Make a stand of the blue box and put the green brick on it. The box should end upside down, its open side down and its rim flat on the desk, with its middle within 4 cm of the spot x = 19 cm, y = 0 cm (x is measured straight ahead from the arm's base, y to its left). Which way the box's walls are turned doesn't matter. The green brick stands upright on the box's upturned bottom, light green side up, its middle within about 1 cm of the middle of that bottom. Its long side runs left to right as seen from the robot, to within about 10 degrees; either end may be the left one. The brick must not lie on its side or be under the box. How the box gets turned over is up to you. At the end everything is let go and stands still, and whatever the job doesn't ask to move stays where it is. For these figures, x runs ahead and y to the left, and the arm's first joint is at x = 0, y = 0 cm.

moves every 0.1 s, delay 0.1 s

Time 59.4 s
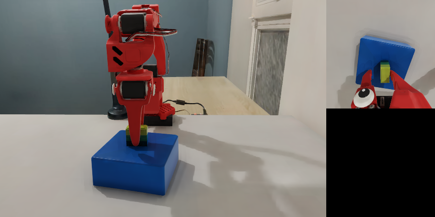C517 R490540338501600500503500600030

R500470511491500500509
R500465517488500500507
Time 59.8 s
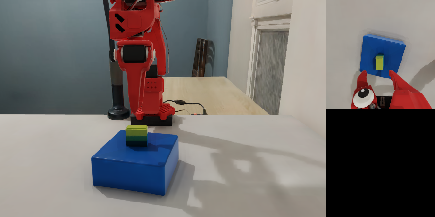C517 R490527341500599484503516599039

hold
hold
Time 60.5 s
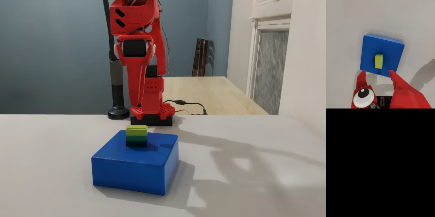C517 R490528342501599486503514599040

hold
hold
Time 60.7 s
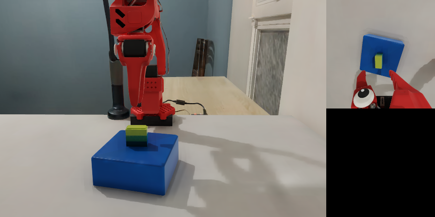C517 R490528342501599486503514599040

hold
hold
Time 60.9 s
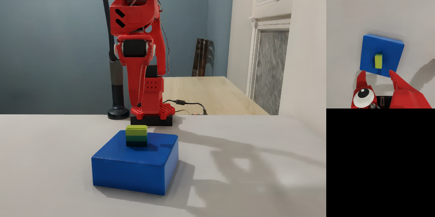C517 R490528342501599486503514599040

hold
hold
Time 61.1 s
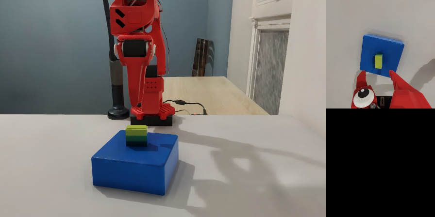C517 R490528342501599486503514599040

done
